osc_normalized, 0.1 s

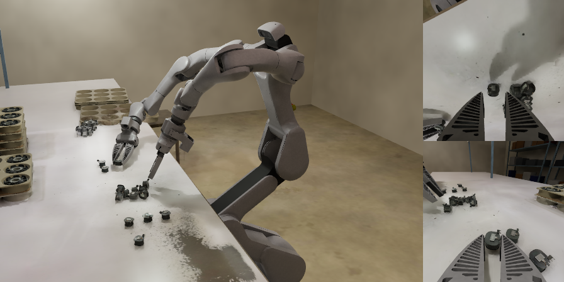R 456 -242 36, 46 78 -43, 87 -50 2, 33. L 363 3 69, 41 -16 -90, 37 93 0, 45. Base. Camera 751 1663 820, -34 -88 -34, -93 36 0

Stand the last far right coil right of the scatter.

[0.001, -0.002, -0.023, -0.005, 0.005, 0.004, 0.64, 0.002, 0.000, 0.000, 0.000, 0.000, 0.000, 0.24, 0.000, 0.000, 0.000]
